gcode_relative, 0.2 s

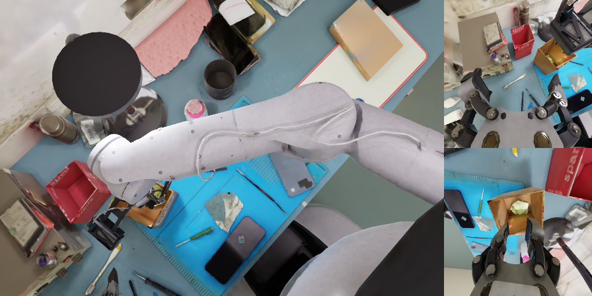R 425 152 155, -4 18 -98, 99 15 -1, 34. L 360 337 235, 80 -23 -56, -29 -96 -1, 121. Camera 271 45 998, 12 -12 -99, -69 -72 0

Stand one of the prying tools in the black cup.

T1 G91 G1 X-18.7 Y-39.9 Z17.7 A-8.2 B-0.9 C-8.8 S35.9
